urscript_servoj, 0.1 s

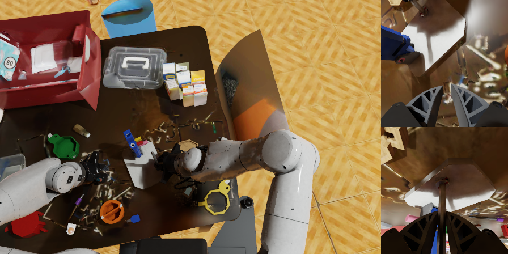R joints 8 -76 -51 -100 -81 1 8, 381 107 86, 22 63 -75, -95 32 0, 10. L joints -55 -19 94 -117 -17 3 -25, 337 289 97, 27 -30 -92, -92 22 -34, 21. Camera 69 -40 1194, 38 2 -92, 1 -100 -1
servoj([0.1415, -1.3288, -0.8908, -1.7492, -1.4200, 0.0198, 0.1352]) # right
rq_move(227) # right
servoj([-0.9657, -0.3351, 1.6328, -2.0425, -0.2893, 0.0465, -0.4350]) # left
rq_move(195) # left

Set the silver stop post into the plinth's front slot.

servoj([0.1327, -1.3324, -0.8931, -1.7407, -1.4236, 0.0239, 0.1338]) # right
rq_move(243) # right
rq_move(196) # left
